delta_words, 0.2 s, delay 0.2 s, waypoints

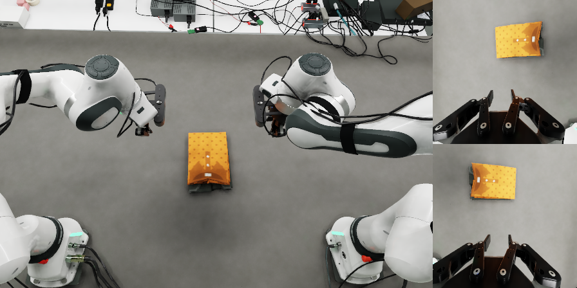R 213 804 406, -5 100 6, -6 -6 100, 49. L -211 810 410, 7 99 10, 3 9 -100, 49. Camera 1023, 3 92 39, 100 -3 0

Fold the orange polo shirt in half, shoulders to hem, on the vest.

R right 13 up 5 away 32 tipnear 2 cw 1 tipright 2 open 1 L left 18 up 7 away 20 tipnear 3 ccw 1 tipleft 3 close 1
